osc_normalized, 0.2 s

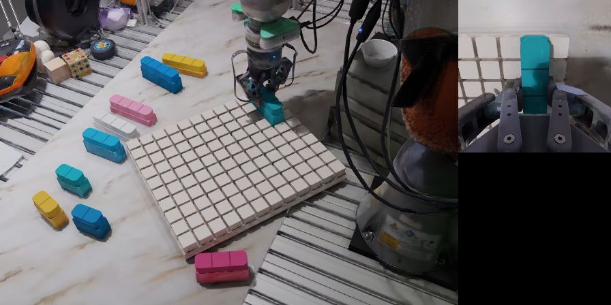R 385 -168 66, -1 0 -100, -56 -83 0, 31. Camera 75 552 758, 33 -58 -75, -89 -45 -5

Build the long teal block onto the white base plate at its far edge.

[0.000, 0.000, -0.008, 0.000, 0.000, 0.000, 1.00]
